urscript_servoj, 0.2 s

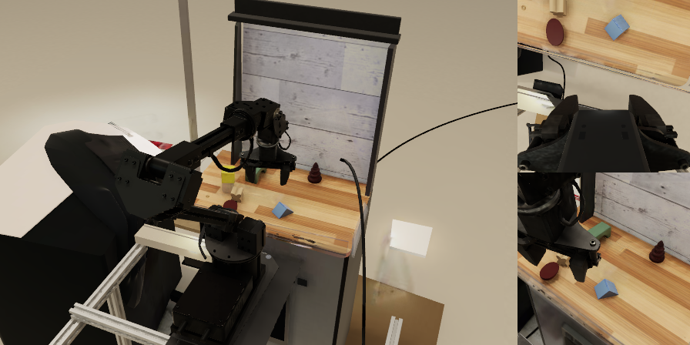R joints -8 -48 57 7 68 -26, 132 -9 170, 24 7 -97, 25 -97 0, 50. Camera -589 -269 723, 76 29 -58, 36 -93 0
servoj([-0.1428, -0.8404, 0.9955, 0.1179, 1.1869, -0.4498])
rq_move(26)

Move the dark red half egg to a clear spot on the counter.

servoj([0.0892, -0.7020, 1.0200, 0.0565, 1.0558, -0.2358])
rq_move(23)
